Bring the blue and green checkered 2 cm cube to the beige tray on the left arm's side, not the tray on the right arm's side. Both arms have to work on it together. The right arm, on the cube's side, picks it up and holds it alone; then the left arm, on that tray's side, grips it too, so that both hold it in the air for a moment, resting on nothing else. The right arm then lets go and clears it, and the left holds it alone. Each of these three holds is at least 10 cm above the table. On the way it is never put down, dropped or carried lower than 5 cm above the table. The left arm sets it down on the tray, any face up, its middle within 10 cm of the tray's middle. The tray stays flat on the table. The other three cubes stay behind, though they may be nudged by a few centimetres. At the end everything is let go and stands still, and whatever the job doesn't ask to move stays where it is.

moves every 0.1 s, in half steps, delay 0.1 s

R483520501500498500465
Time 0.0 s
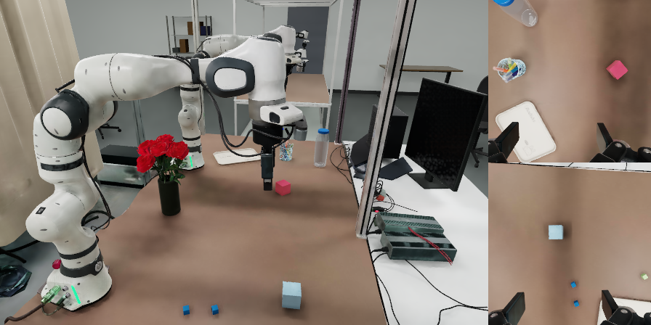C525 R515602426506600498489499401088e395555441 L556597677499600503483503401089e443553699

R466542500500496500465
R448562500500494500467
R430572501500492500477
R427564500500490500486
R421564498500490500500
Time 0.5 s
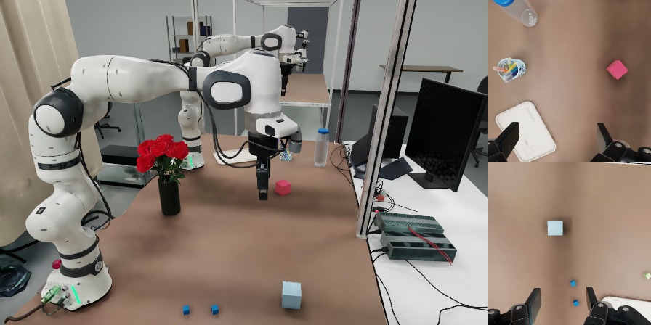C525 R512611427504600499490499400055e390553442 L556597677499600503483503401089e443553699

R419566497501490498500
R425562497501490498500
R423566498501490498500
R421570498501488498500
R427564500501488498500
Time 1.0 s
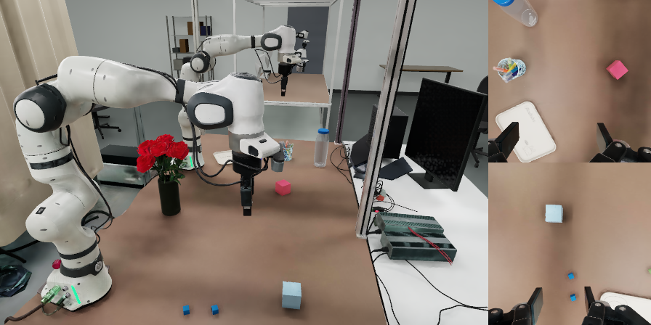C525 R501623427503600499495499400053e379550443 L556597677499600503483503401089e443553699

R425566499501488498500
R425566499499488497500
R432560497499490496500
R430564496499488497500
R428566496499488497500
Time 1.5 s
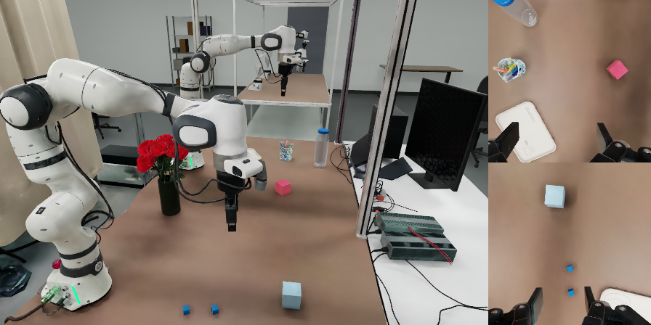C525 R490636427502600499501499400053e371549444 L556597677499600503483503401089e443553699

R434560496499488497500
R435564494499488497500
R433566493499488497500
R437560492499488497500
R437562492499488497500
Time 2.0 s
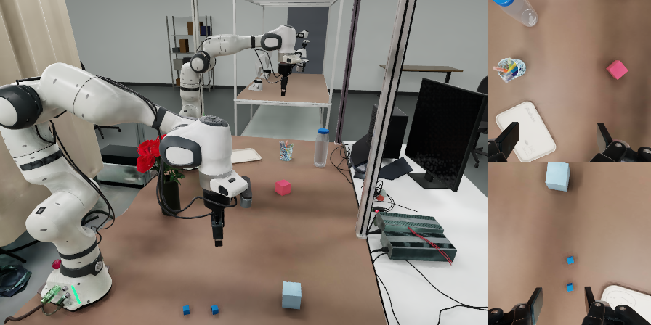C525 R480650428501600500506500400053e365549444 L556597677499600503483503401089e443553699

R435564492499488497500
R442558492497488495500
R439564493497488497500
R439566493497488497500
R444560492497488497500
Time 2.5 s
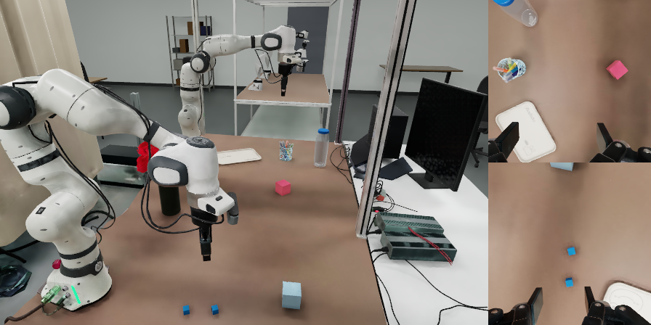C525 R470663428500600501512501401053e361549444 L556597677499600503483503401089e443553699

R446564491499488497500
R446566491499488497500
R451562490499488497500
R451566490497488497500
R452572491497488497500
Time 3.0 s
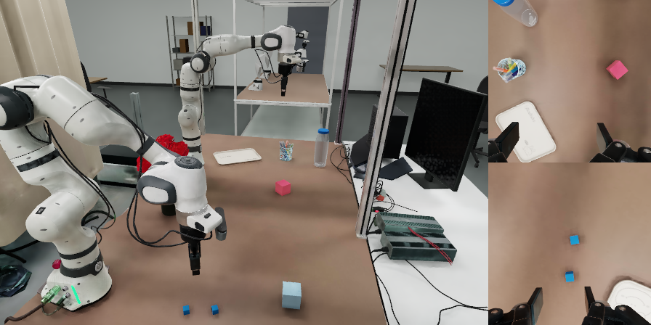C525 R461677428499600501517501401053e360549444 L556597677499600503483503401089e443553699

R459568491499490497500
R463574490498490499500
R468576490498490499500
R472572489498490499500
R480554489498492499500
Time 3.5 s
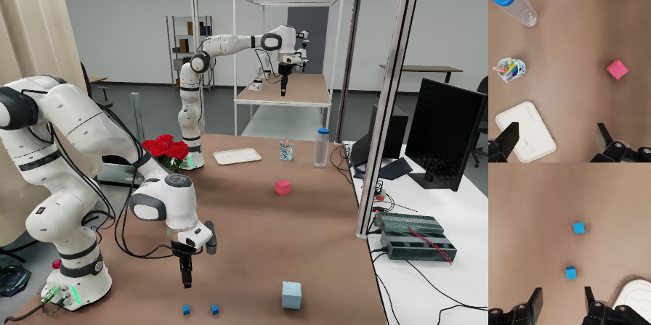C525 R454691428500600501521501402053e363549443 L556597677499600503483503401089e443553699

R487544489498492499500
R493538489498494499500
R495534490
R497532491
R497528491
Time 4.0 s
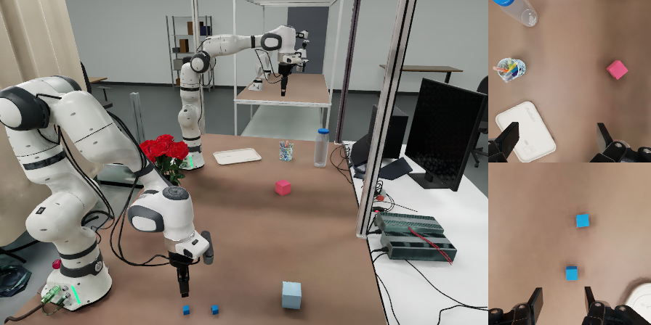C525 R451699428499600501523501403053e371549442 L556597677499600503483503401089e443553699

R499524491
R499520491
R499518491
R498518493
R498514493
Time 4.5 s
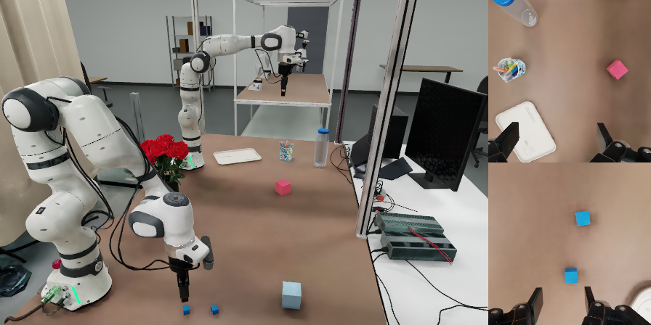C525 R451704428499600500523501403053e376550442 L556597677499600503483503401089e443553699

R498508493
R498502493
R500498494
R500498494
R500496494
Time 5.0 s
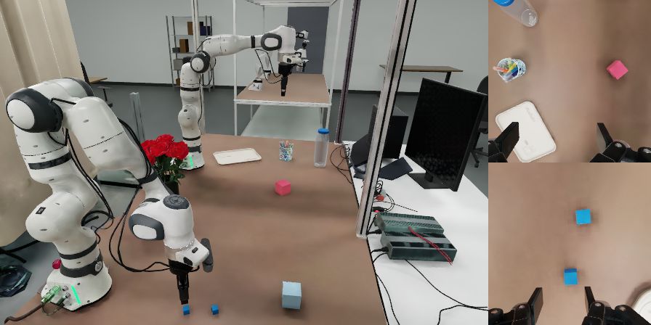C525 R451706428499600500524500403053e378550441 L556597677499600503483503401089e443553699

R499498496
hold
hold
hold
hold
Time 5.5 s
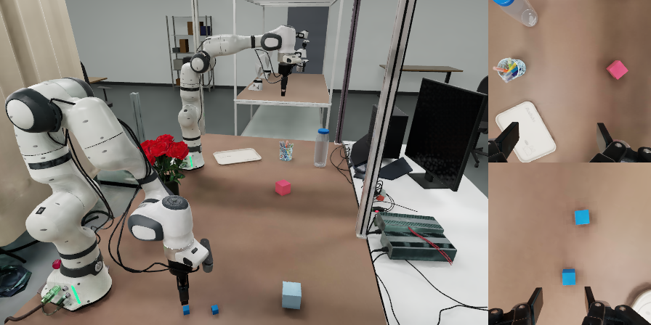C525 R451706427499600500525500403053e378550441 L556597677499600503483503401089e443553699

hold
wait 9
R501520498
R501536496
R503538497
R504548495
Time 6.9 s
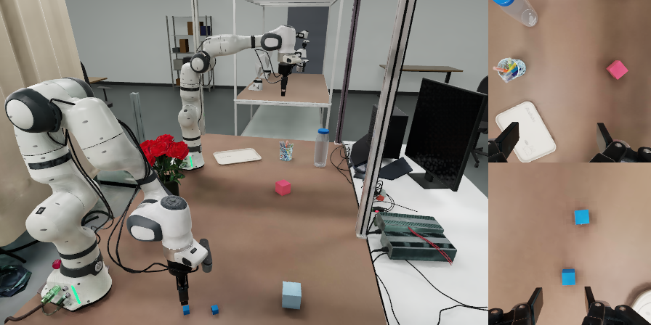C525 R451706427500600500525500403053e379550441 L556597677499600503483503401089e443553699

R506548496502498501500
R508548496
R508544496
R509540497
R511536497
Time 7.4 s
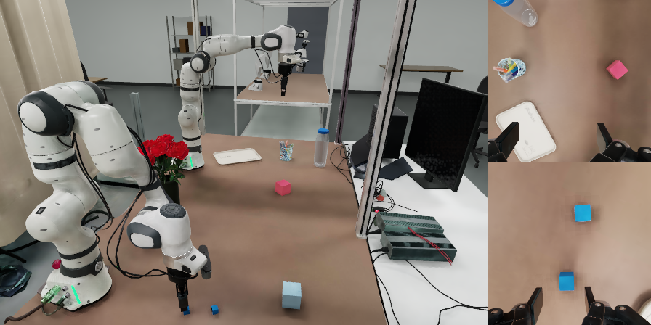C525 R450713426501600500526500403053e386552440 L556597677499600503483503401089e443553699

R513534498
R515532499
R515530499
R516526501
R516520501
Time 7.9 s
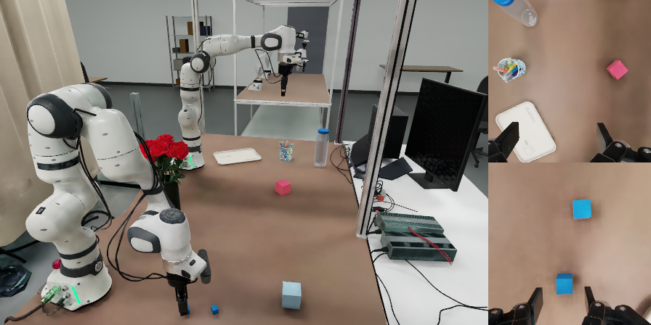C525 R450716426501600500526500403053e390553440 L556597677499600503483503401089e443553699

R516516501
R516514501
R514512502
R514512502
R512512502
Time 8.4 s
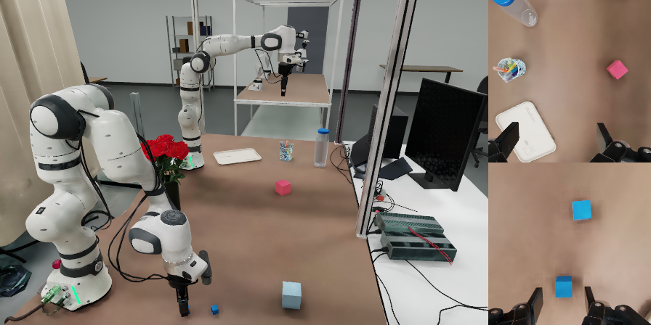C525 R450717426500600500526500403053e392554440 L556597677499600503483503401089e443553699

R508510501
R504506499
hold
hold
hold
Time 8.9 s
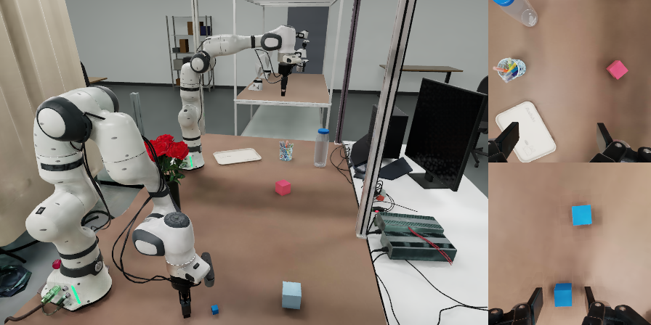C525 R452719426500600501526501403053e395555440 L556597677499600503483503401089e443553699

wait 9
R496498501
R496500501
R494500500
R496500501
hold
hold
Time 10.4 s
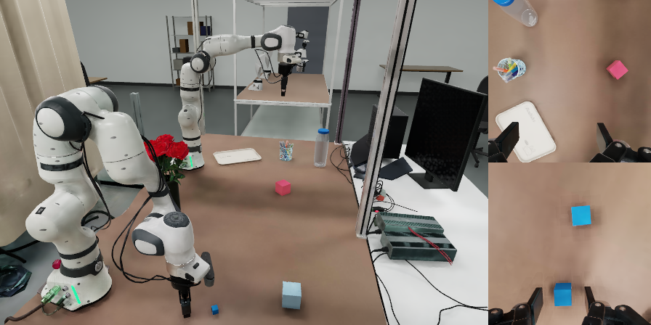C525 R452718426500600501526501403053e395555440 L556597677499600503483503401089e443553699

hold
hold
R498500499499500502460 L495508488496500501460
R498502499499500502460 L491514474491500501460
R498502499499500502460 L485526455484500503463
R498502499499500502460 L480534439480500502473
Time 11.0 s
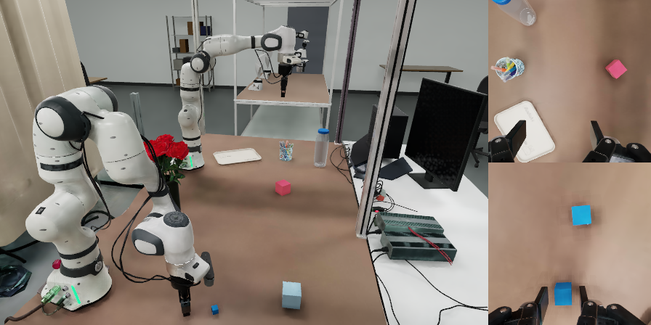C525 R452718426500600501526501403036e394555440 L556598676498600501483501401072e443553699

R498502499499500502469 L476538429476500503482
R498502499499500502478 L471540426472498502492
R498502499499500502481 L468540424470498501500
R500502500499500502481 L465538426470498501500
R500502500500500500481 L464538428470498501500
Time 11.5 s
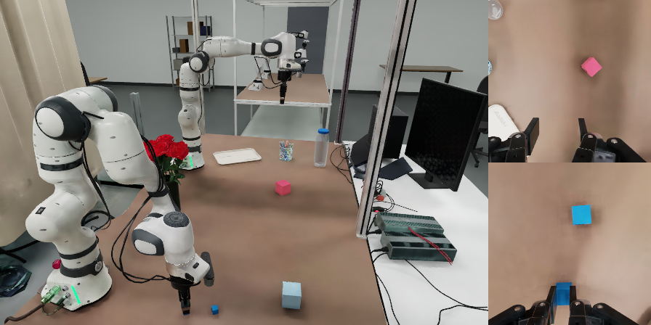C525 R452718426500600500526500403019e394555440 L553606663494599486483485403049e441553699

L464538428470498501500
R501474503 L464540428468498502500
R501446503 L464540428466500502500
R503416503503502499490 L467536433468500500500
R506394502505502497490 L470532438471500499500
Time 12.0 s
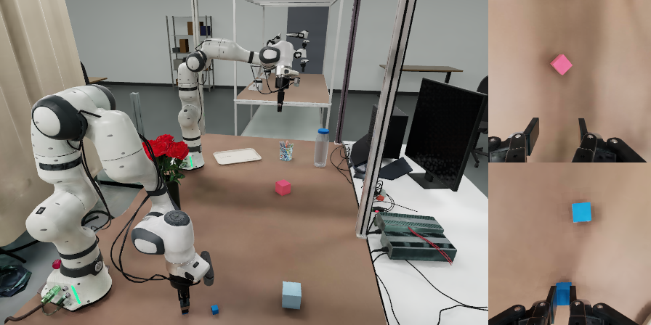C525 R451716425498600500526501403019e391554440 L548613650491594467485466407049e438552699

R505392504508502496490 L473526447475500498500
R510392514514504496490 L473524447475500498500
R514396523518504495490 L473524447475500500500
R518406529522504497490 L474522450477498499500
R530412543525502495490 L477524448475498498500
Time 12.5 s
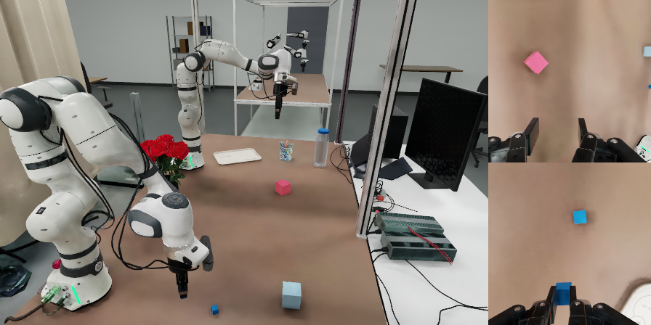C525 R451699427497600506523507403019e372550441 L544619640488587453486452414049e436551699

R539416555529502495490 L475524446475498498500
R542426558529502495490 L476522450477498499500
R548434566529502495490 L477522448477498501500
R553438572531504495490 L477522446475498500500
R551446569530504497490 L479520449475498498500
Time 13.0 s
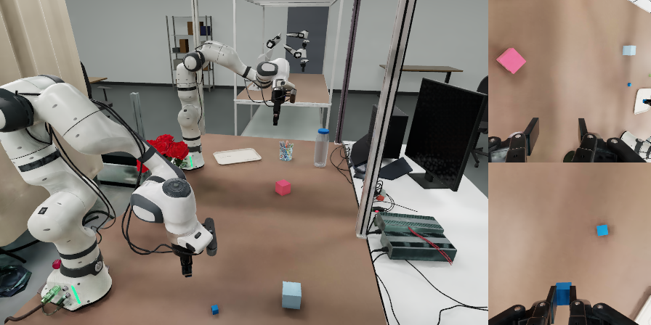C525 R455685436498598522519522404019e362549441 L541624631486580441488440421049e435551699

R556450575530504497490 L480522450475498498500
R560452576533504496490 L479522447475498498500
R558458573531504495490 L482520450477498499500
R562464575533504496490 L483522448477498499500
R566468576532506498490 L484524446475498500500
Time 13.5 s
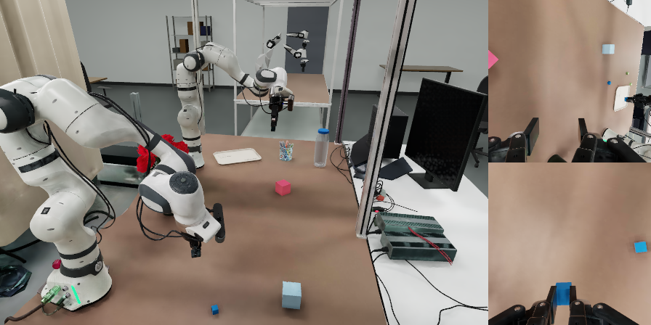C525 R461676450499592539515539409019e362549440 L537628623484570430489428431049e435551698

R565474571530504497490 L485524447477498501500
R569478575532506498490 L488528446477498501500
R570480577532506498490 L489528442477498501500
R567482572532506498490 L491526444477498501500
R569484573532506498490 L491528444477498501500
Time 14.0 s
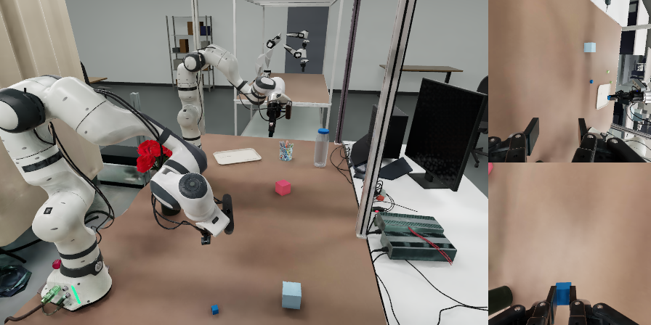C525 R469670465501583556511556418019e368549440 L534632614483558420491419443049e437552698

R572484576532506498490 L491528443477498501500
R572488571530506497490 L492526445477498501500
R573490574530508497490 L491526443477498501500
R574492576532508498490 L489526442477498501500
R572494571530508497490 L491526444479498500500
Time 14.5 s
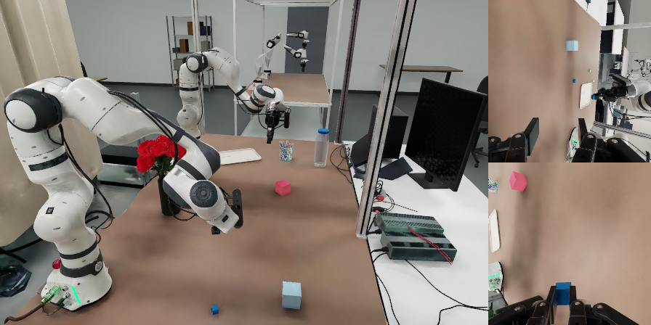C525 R476665479502570572508571430019e376550442 L531636605481545413493411455049e441553696

R573496574530508497490 L491526444479498502500
R576498577530508497490 L491526443479498502500
R573500574528508497490 L491524444479498502500
R574502576528510497490 L489524442479498502500
R575502581530510497490 L488522439479498502500
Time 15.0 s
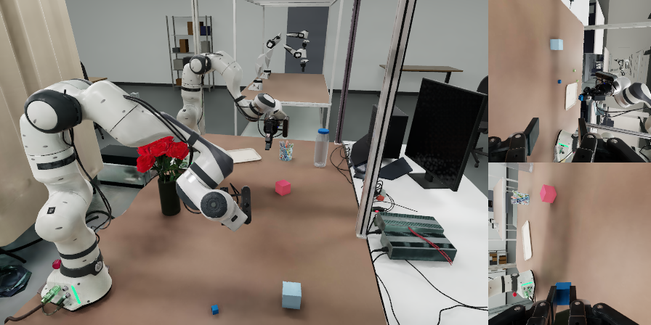C525 R484660494505554584504584446019e385552444 L529641595481533407495406468049e447555694

R570504575528510497490 L489520444479498502500
R572506576528510497490 L487520443479498502500
R574506578528510497490 L487518441478500503500
R573508574526510498490 L489516444478500503500
R574508576526510498490 L487514441478500503500
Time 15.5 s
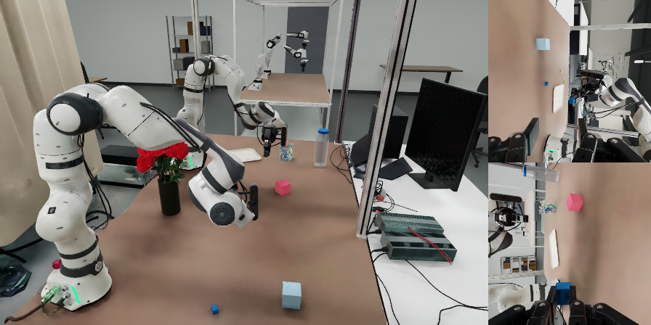C525 R492657508508537593502593463019e394555447 L526645586481521404497402479049e453558692

R576508579528510498490 L490512438476500503500
R573510574526510498490 L494510439477500501500
R574512576526512498490 L495510437477500501500
R576512579525512500490 L496510434479500502500
R572514576523512499490 L497508436479500502500
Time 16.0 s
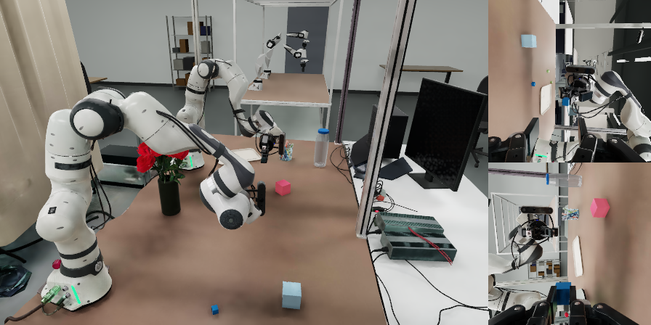C525 R501653523511520597500598480019e404559451 L522649577481510402499401490049e459562689

R572514578523512499490 L498508434482500503500
R570514575521512498490 L499506437485500501500
R568516568520510498490 L500504441489500501500
R559520551515510499490 L503502453492500499500
R556522543511510499490 L505500458494498498500
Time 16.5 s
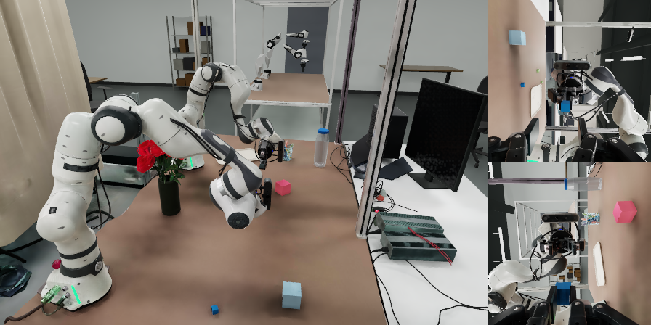C525 R508650537514506599500600494019e411564455 L520651567480502402500400497049e464567686

R552522535506510500490 L506500462
R547522532504510499490 L505502466
R543522529504508499490 L506504468
R542526526502508501490 L507504471
R541528524502510501490 L509504471
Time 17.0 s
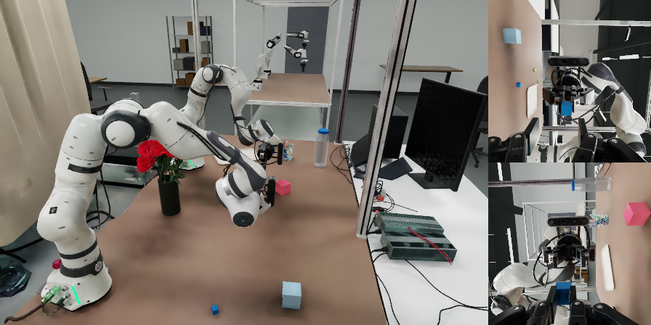C525 R512649543514501599500600498019e415567457 L519651563480500402500400500049e466568684

R539528521502510501490 L509504473
R539528521501510503490 L509506473
R538530520501510503490 L507506473
R535530515499510502490 L507506477
R532532510499510502490 L509504480
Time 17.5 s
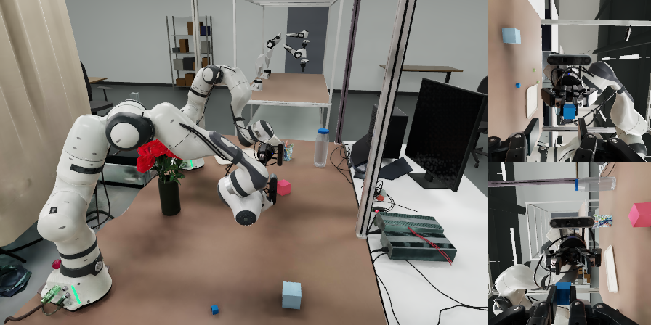C525 R514648546514499599501600501019e417569458 L519652561480500402500400500049e466569683

R532532506499510504490 L510504482
R530532503499510504490 L511502485
R530532503499510504490 L509502484
R528532503499510504490 L509502484
R524530504497510501490 L507502485
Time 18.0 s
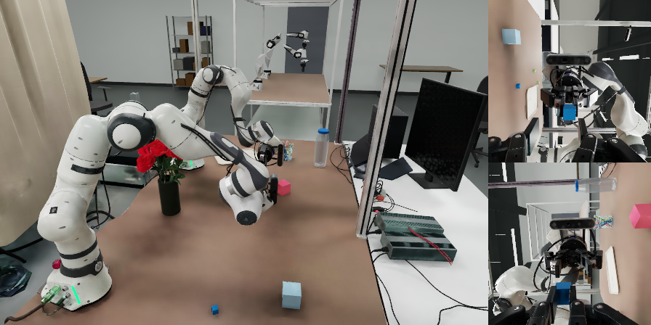C525 R515649547515499599500600501019e417570458 L519652560480500402500400500049e467569683

R518522504497506501490 L505502491
R510510501 L503502497
R505502497
R501496496
R499496496
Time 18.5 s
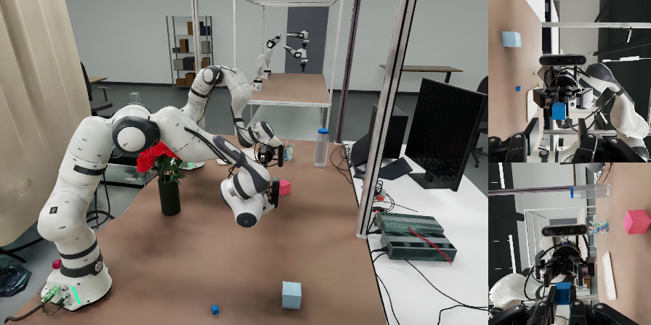C525 R518652548518500598499600500019e419572459 L520652558481501402499400500049e467570682

R497496497
R497498497
R496498499
R496498499
R496498499 L499500485
R496498499 L497502472
R496498499 L495502463
R496498499 L494504458
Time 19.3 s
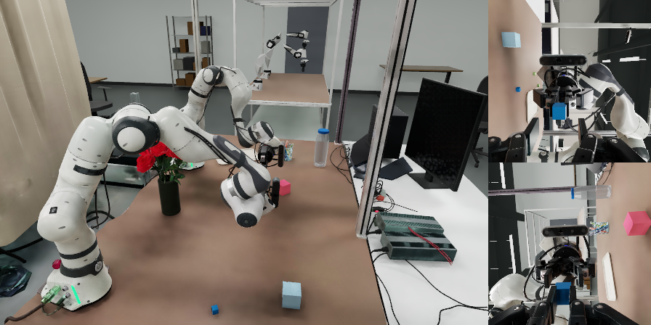C525 R519652547519500598499600500019e419572459 L520652557482501402499400500049e467570681

R496498499 L496504467
R496498499 L498504472
R496498499 L499504477
R496500499 L499504477
R496500499 L498504474
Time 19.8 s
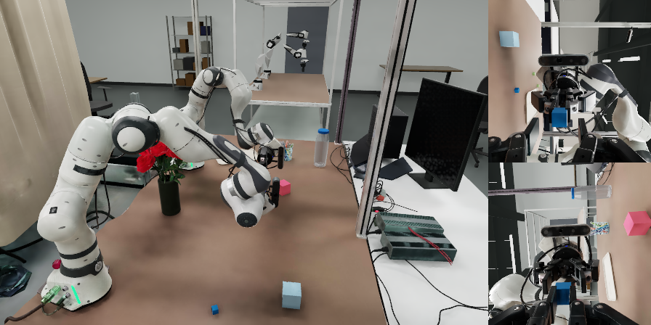C525 R519652547519500598500600500019e419572459 L519652552481501402499400500049e468572679

R496502499 L496504473
R496502499 L497504476
R496502499 L497502482
L500502487
L501502492
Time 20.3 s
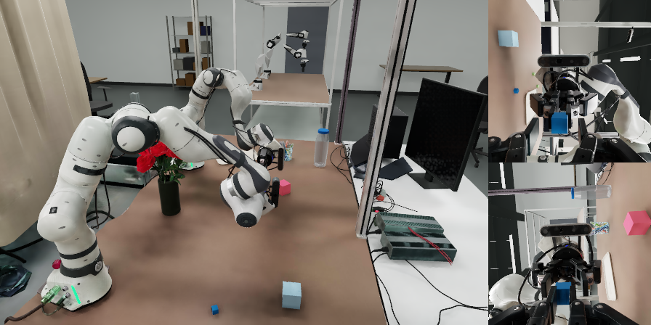C525 R518652547519500598499600500019e419572459 L519653549481500402499400500049e469573678

L500502494
L498502493
L498502493
L497502495
L499500496
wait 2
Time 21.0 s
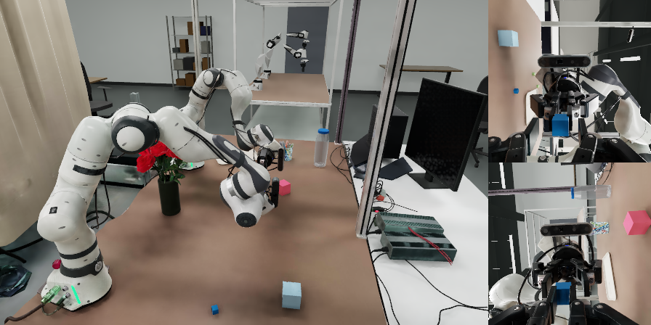C525 R518652547519500598499600500019e419571459 L519653548481501402499400500049e469573678

hold
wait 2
L499500502499500502460
L499500502499500502460
L499500502499500502460
L499500502500502500464
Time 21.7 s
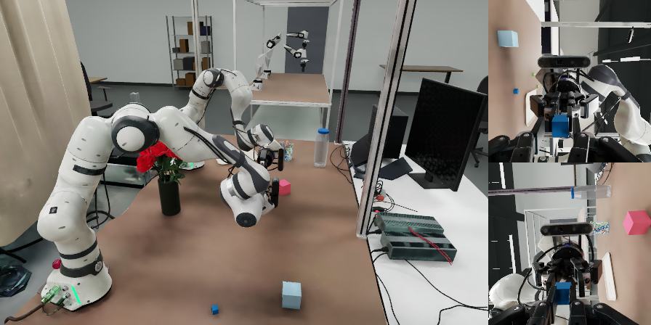C525 R518652547519500598499600500019e419571459 L519653548481500402500400500032e469573678

L499500502500502500473
L499500502500502500482
L499500502500502500482
L499500502500502500482
hold
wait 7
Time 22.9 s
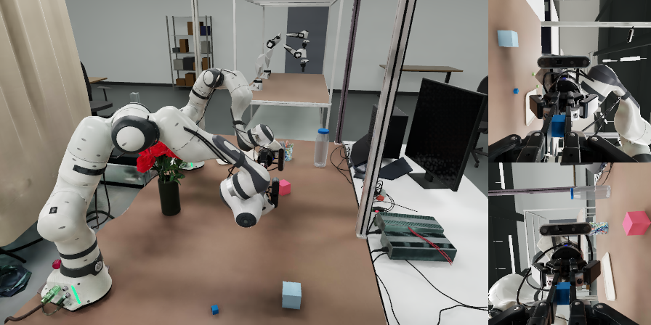C525 R518652547519501598499600499019e419571459 L519653548481501402499400500019e469573678

hold
hold
hold
R500498500502500501530
R500498500502500501530
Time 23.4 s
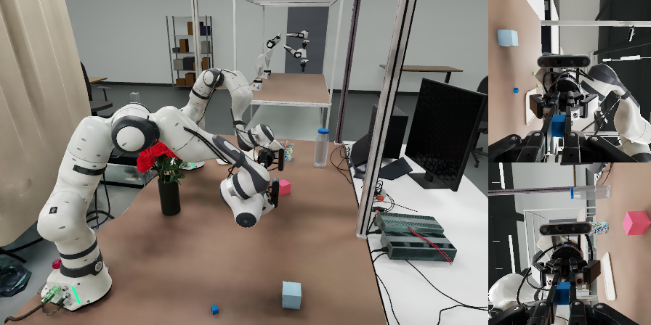C525 R518652547519501598499600499019e419571459 L519653548481501402499400500019e469573678

R500498500502500501530
R501500498500500500521
R497502470500500500512 L493498527
R491502443 L488500557
R486502418 L483504585504500499490
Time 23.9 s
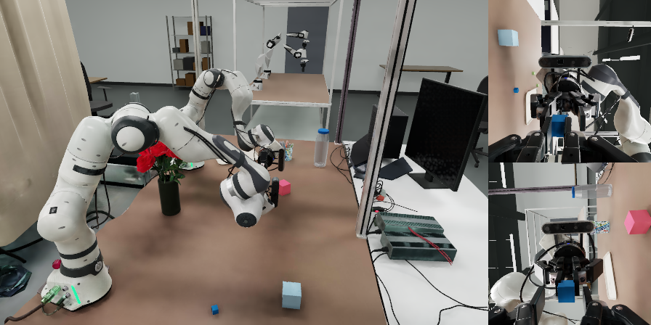C525 R518652546518500598500600500048e419571458 L519653549480500402500400500019e469573678

R481504402 L477504604509498499490
R476502406 L473500605512498495490
R473502420 L466494607514498494490
R473500433 L461492607517498493490
R475500446 L461492603519500493490
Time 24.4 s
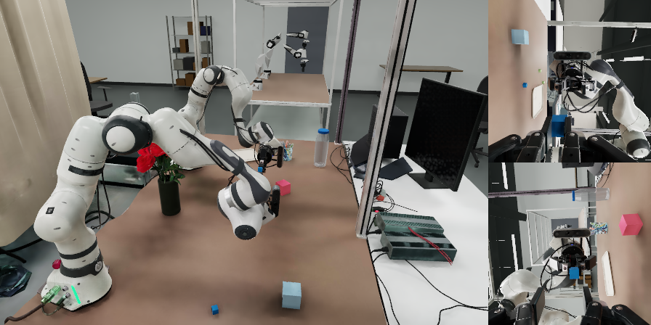C525 R517652531518499598499600501048e418569453 L519656565480504402501400496019e467569684

R480500464 L460494605521500494490
R485502481 L461494607521498494490
R488502492 L463494604521498494490
R489504496 L462494605522498497490
R490504497 L461494607522498497490
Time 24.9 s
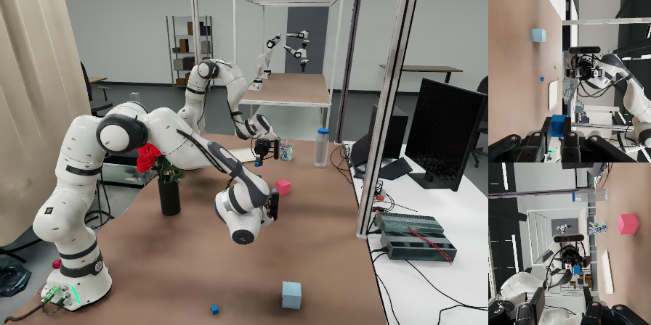C525 R515652525518499598499600501048e417568451 L516657582480515403497401485019e458561690

R490504497 L463494602522498497490
R493502496 L463496604523498495490
R495500496 L463496604523498495490
L464496600523496495490
L466498600525496495490
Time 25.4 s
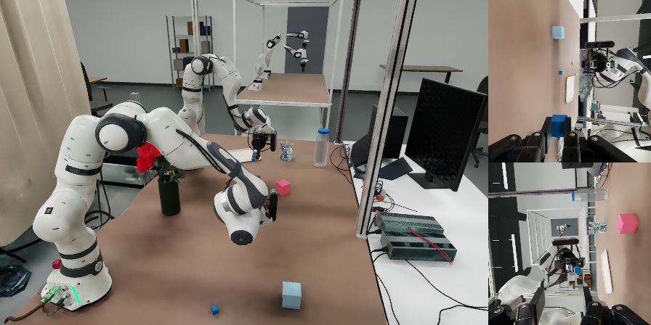C525 R514652525518500598499600500048e416568451 L513659600480528406494404473019e447555694

L465498602525496495490
L468500599525496495490
L470500600525496493490
L470502602525496493490
L471502596525496493490
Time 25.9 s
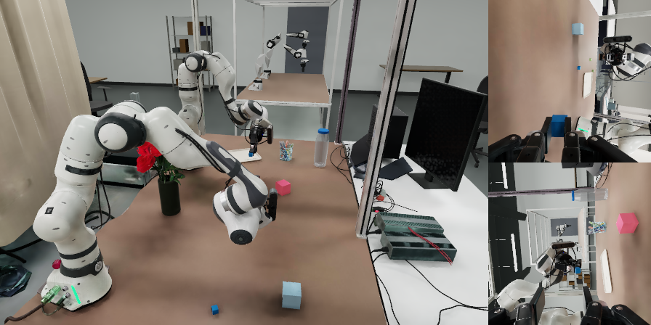C525 R514652525518500598500600500048e416567451 L510659617480540411492409460019e437552698

L471502598525494493490
L471502598526494491490
L472504594526494491490
L473504596526494491490
L473506598528494492490
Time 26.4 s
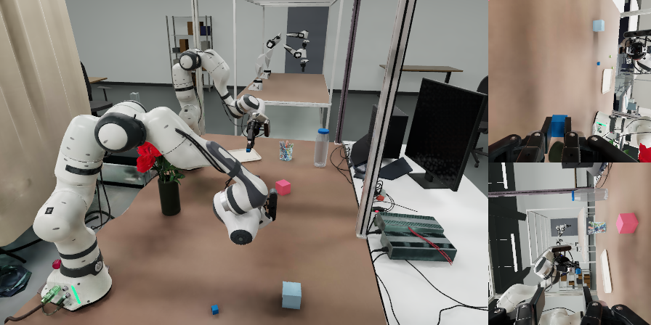C525 R514652525518500598500600500048e416567451 L507660635481553417490415448019e427550700

L476506593528494492490
L476506595528494490490
L476506595526494490490
L477508591526494490490
L476508593526494490490
